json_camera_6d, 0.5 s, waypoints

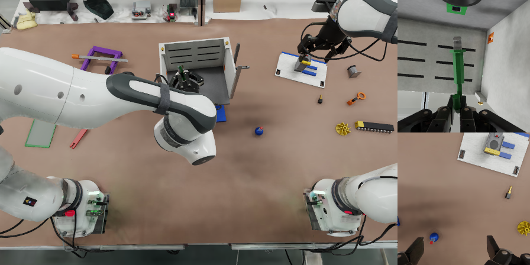R 413 -259 740, 0 38 92, 100 2 -1, 85. L -64 -224 730, -25 -87 44, -96 29 3, 8. Camera 935, -1 -35 -94
{"right": {"position": [0.413, -0.259, 0.740], "rotation": [0.020, -0.925, 0.380, 1.000, 0.018, -0.010], "gripper": 0.085}, "left": {"position": [-0.064, -0.224, 0.730], "rotation": [0.154, 0.409, 0.899, -0.957, 0.288, 0.033], "gripper": 0.008}}

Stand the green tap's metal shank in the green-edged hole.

{"right": {"position": [0.413, -0.257, 0.736], "rotation": [-0.015, -0.938, 0.347, 1.000, -0.015, 0.003], "gripper": 0.085}, "left": {"position": [-0.050, -0.215, 0.750], "rotation": [0.000, 0.354, 0.935, -0.995, 0.098, -0.037], "gripper": 0.000}}
